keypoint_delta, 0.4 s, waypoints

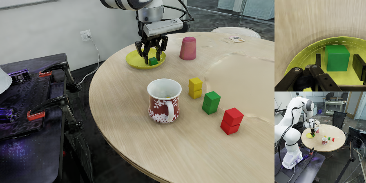R 35 348 666, -1 100 0, -93 -1 -38, 52. Camera 375, -5 61 79, 100 9 0

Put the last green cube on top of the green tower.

R501502501466499485539500515
